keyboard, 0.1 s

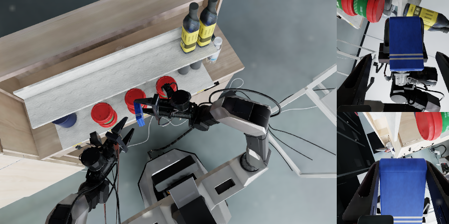R -108 783 259, -96 19 18, 13 95 -30, 50. L -146 768 175, 45 21 87, -15 -94 30, 76. Camera 1117, 0 96 29, 100 0 0

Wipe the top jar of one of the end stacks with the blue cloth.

R> d1 f2 x17 L> r1 x1
